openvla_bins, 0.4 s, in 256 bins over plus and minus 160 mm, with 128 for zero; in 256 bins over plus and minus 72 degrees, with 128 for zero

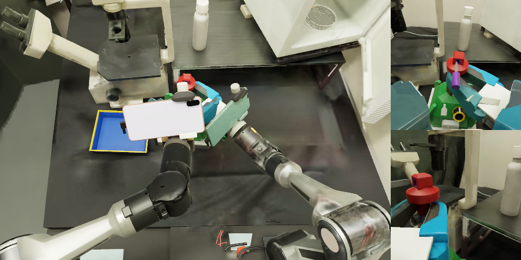R -25 -117 740, -67 -69 29, 74 -59 32, 19. L -29 -83 665, 3 -68 73, 100 -1 -5, 10. Camera 846, 5 -45 -89

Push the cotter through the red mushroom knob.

128 128 128 128 128 128 24 131 128 130 126 128 127 6
